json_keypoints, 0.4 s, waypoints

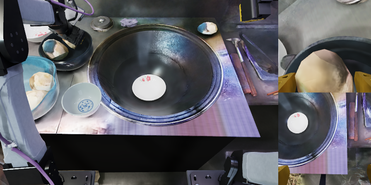R 272 -270 327, 49 1 -87, 0 -100 -1, 93. L 553 283 80, 65 14 -75, -29 -86 -41, 65. Camera -64 0 544, 57 1 -82, 0 -100 -1
{"right": {"points": [213.2, -271.1, 432.0, 271.7, -213.9, 327.6, 271.6, -326.7, 326.7]}, "left": {"points": [474.3, 266.4, 169.0, 540.3, 246.1, 62.1, 565.0, 319.4, 97.1]}}

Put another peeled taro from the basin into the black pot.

{"right": {"points": [213.1, -271.0, 432.1, 271.6, -213.6, 327.8, 271.5, -326.6, 326.8]}, "left": {"points": [475.6, 278.4, 156.4, 544.3, 275.6, 55.5, 556.6, 314.7, 72.6]}}
